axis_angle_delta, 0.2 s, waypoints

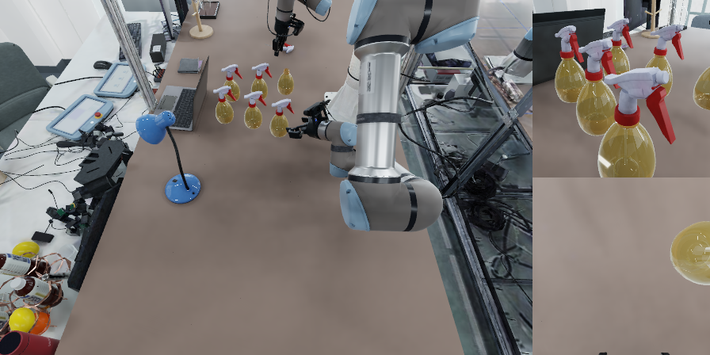R 360 -286 142, 11 -2 -99, 41 91 3, 49. L 288 214 120, 59 -64 -49, -73 -68 0, 88. Camera 368 1117 1009, 3 -58 -82, -100 -3 -1

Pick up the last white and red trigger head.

right position: -0.3 -11.7 -2.0; rotation: -0.13 -0.06 0.99 8.5; gripper: 4.9
left position: 0.0 0.0 0.0
